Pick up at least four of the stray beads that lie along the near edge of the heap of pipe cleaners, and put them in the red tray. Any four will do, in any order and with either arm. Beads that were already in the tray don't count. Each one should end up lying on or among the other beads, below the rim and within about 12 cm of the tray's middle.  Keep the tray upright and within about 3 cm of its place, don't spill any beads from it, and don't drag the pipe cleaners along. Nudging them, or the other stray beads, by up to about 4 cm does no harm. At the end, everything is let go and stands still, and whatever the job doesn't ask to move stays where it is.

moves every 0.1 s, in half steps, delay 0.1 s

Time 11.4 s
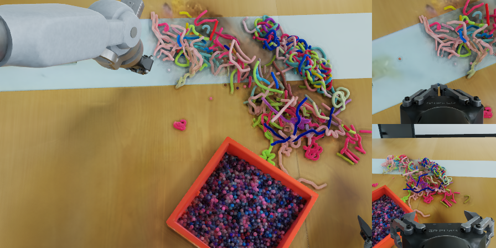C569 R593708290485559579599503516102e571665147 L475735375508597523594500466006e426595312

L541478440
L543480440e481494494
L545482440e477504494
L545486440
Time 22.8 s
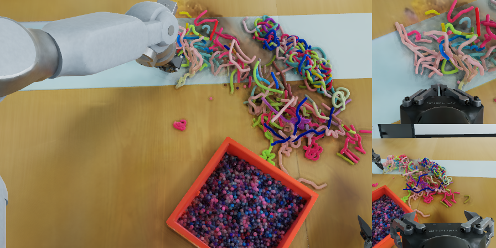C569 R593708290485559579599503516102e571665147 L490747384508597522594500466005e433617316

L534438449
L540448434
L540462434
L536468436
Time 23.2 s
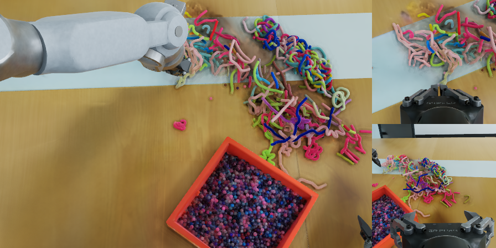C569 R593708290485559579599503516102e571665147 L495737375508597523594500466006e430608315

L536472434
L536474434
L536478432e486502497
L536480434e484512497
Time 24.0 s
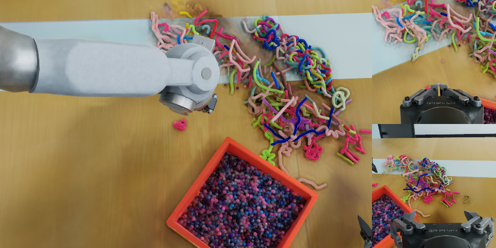C569 R593708290485559579599503516102e571665147 L509729349508597523594501466006e428607314

L538496428
L538498428
L538500428e510542503
L538500428e506554503
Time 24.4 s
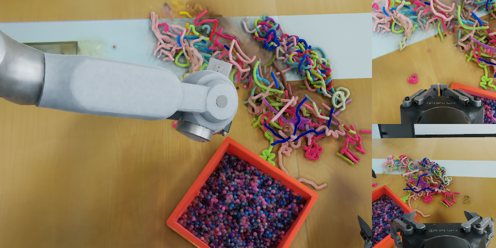C569 R593708290485559579599503516102e571665147 L515729336508597524594501466006e429612315

L538506428
L538508432
L536510430e522554502
L532514437e520564498
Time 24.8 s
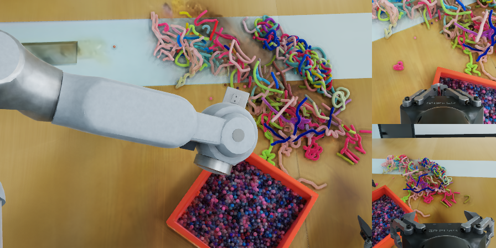C569 R593708290485559579599503516102e571665147 L522730323508597524594501466006e433620316

L529518443
L524514456
L514508475
L508510479e508528497
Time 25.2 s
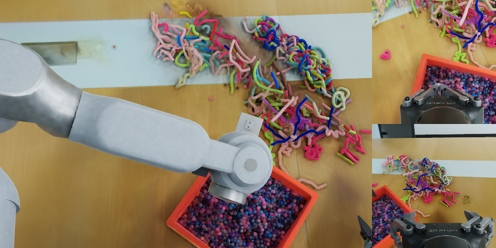C569 R593708290485559579599503516102e571665147 L527733315509597523594500466006e436628315

L507514483e506530495
L510514479
L509508485
L503506492
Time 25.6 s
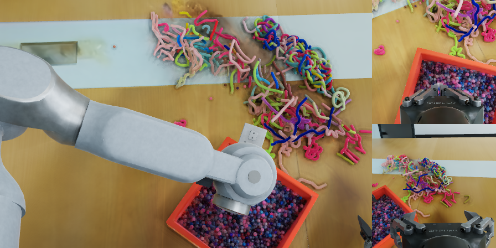C569 R593708290485559579599503516102e571665147 L528736311509597523594499466006e438632315

L501508494
L503510494
L503512492
L502508496
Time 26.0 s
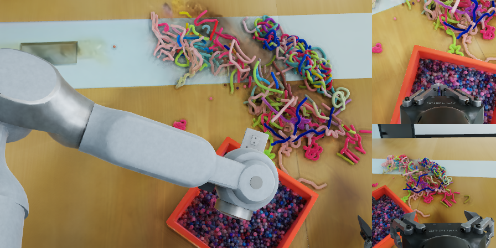C569 R593708290485559579599503516102e571665147 L529738309509597523594500466006e439633315

L500506498500498500514
L500504500500498500511
L500504500500500500509
hold
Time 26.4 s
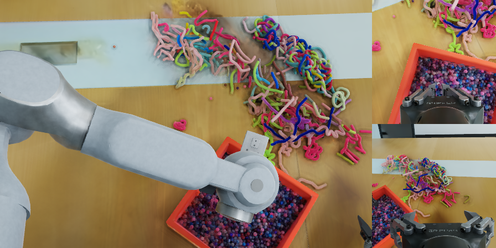C569 R593708290485559579599503516102e571665147 L529739309509597523594500466015e439634315

hold
hold
L497484508
L495466516
L492456543
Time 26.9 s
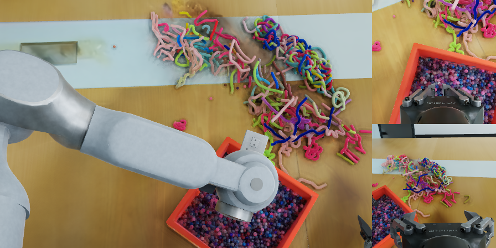C569 R593708290485559579599503516102e571665147 L528737310508597522594500466015e438633315

L489460559
L488474549
L489482553e478498496
L486486562e476504496
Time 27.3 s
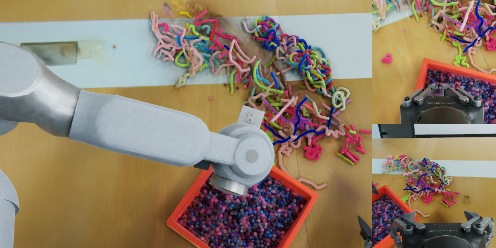C569 R593708290485559579599503516102e571665147 L527731318509597522594500465015e434629315

L484488570
L486494568
L485496574
L482496572
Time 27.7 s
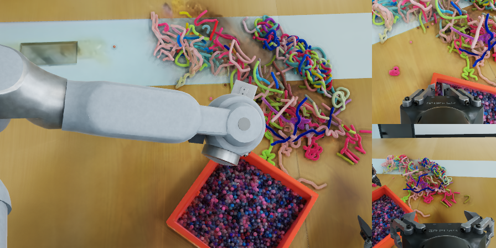C569 R593708290485559579599503516102e571665147 L523731332509597522594499465016e430629314

L482502572e488512495
L483508574e491516495
L482512566
L484516566
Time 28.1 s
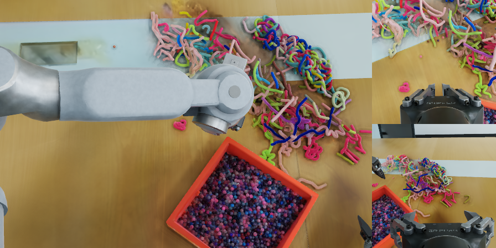C569 R593708290485559579599503516102e571665147 L520732345509597522594500465016e428630314

L484522568
L482526562
L483532554
L486534545
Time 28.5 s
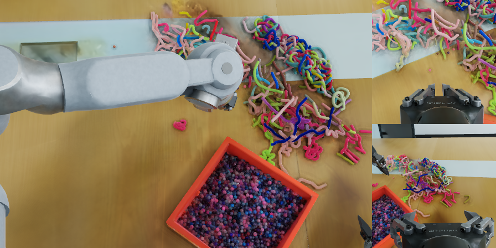C569 R593708290485559579599503516102e571665147 L517737357509597523594499465016e429631314

L489530535
L490528527e518492504
L494526519e519488506
L492520519
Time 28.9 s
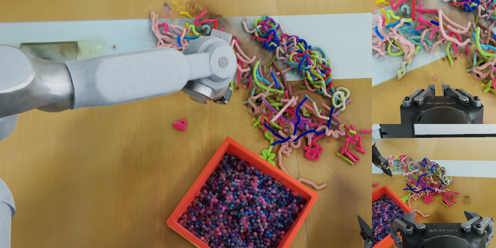C569 R593708290485559579599503516102e571665147 L516743361509597522594499466016e432632314

L497510516
L501510510
L501514506
L501514506e516490505
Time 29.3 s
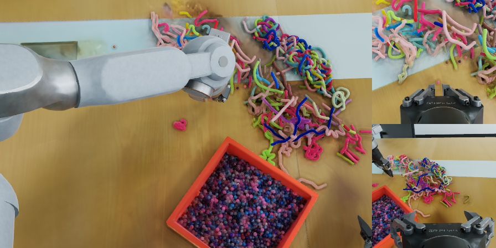C569 R593708290485559579599503516102e571665147 L516746364509597523594499466016e434632314

L501512506e516486505
L501506510
L499506508
L500504504
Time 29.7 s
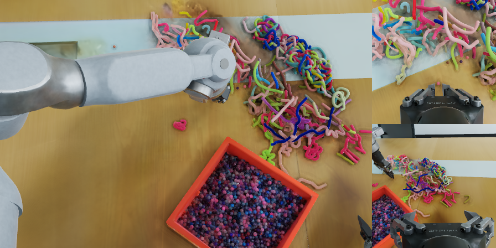C569 R593708290485559579599503516102e571665147 L516748365509597522594500466016e436631315

hold
hold
hold
L500500502500500500484
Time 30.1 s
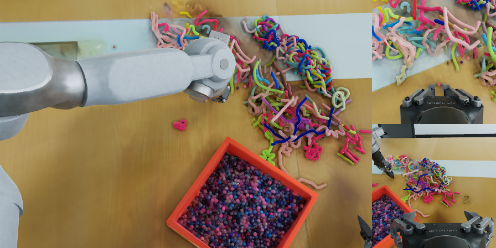C569 R593708290485559579599503516102e571665147 L516749365509597523594500466016e436631315

L500500502500500500484
L500500500500500500491
L500500500500500500495
L500500500500500500495
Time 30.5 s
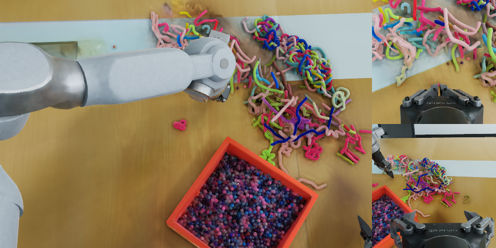C569 R593708290485559579599503516102e571665147 L516749365509597523594500466005e436631315

L500500498500500500495
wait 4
L502482496500508500495
L503462492500514500495
L512440475500522500495
L518434456500528500495
L525444442500530498495
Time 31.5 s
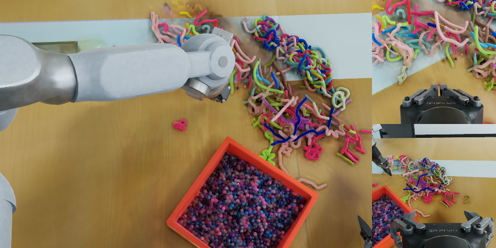C569 R593708290485559579599503516102e571665147 L517740360511597521588500453005e433625315

L524456436500528498495e494440503
L522466438500526500495e504438504
L523470440502526502495
L522478432500526500495
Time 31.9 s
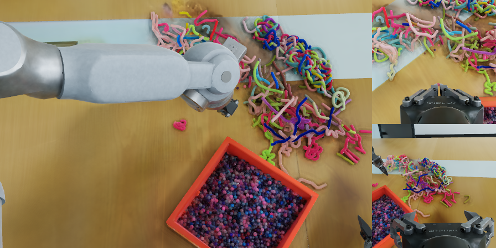C569 R593708290485559579599503516102e571665147 L521733350515597519580500440005e432616316

L522482432498526500495
L520488434500526500495e516456501
L524490432500526500495e526452502
L520492434500526500495
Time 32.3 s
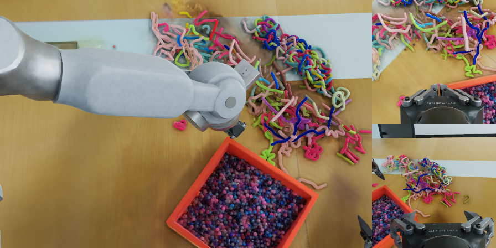C569 R593708290485559579599503516102e571665147 L525730337518597516568500427005e433611316

L520500434500524500495
L522506430500526500495e528478501
L524506430500526500495e536474501
L517510442500522500495
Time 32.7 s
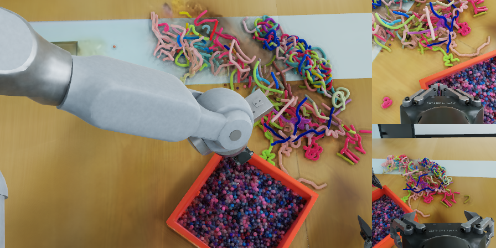C569 R593708290485559579599503516102e571665147 L530731322521597512552500415005e438607316

L514516451500518500495
L512518457500516500495
L507512471498512500495e526486500
L506512479498508500495e526484500
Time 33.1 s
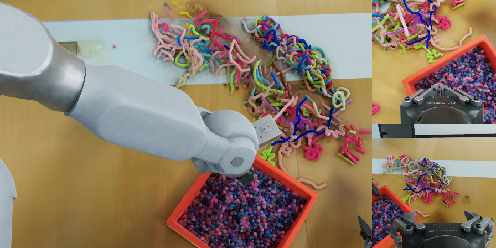C569 R593708290485559579599503516102e571665147 L532734313523597509542499409005e443606316

L505510488502508502495
L505512486502508500495
L505512486500506500495
L501510488
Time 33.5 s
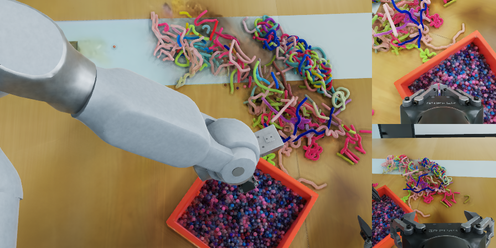C569 R593708290485559579599503516102e571665147 L533736311523597510538500408005e446605316

L503508492500504500495
L503510494500506500495
L503514492498506500495e514500501
L502508496
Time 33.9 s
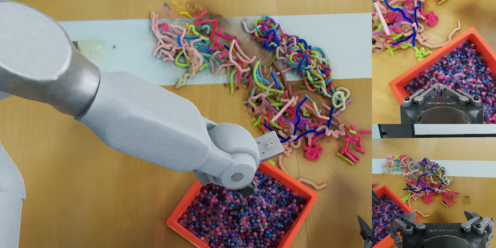C569 R593708290485559579599503516102e571665147 L533738309523597508535500406005e447606317

L500504504502500500514
L503500506502500500511
L502502502500500500509
hold
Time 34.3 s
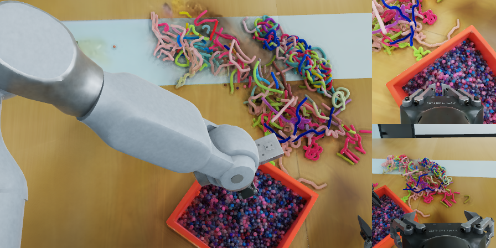C569 R593708290485559579599503516102e571665147 L534739309523597508535500406015e448606316

hold
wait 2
L499482510
L496464520
L496456549
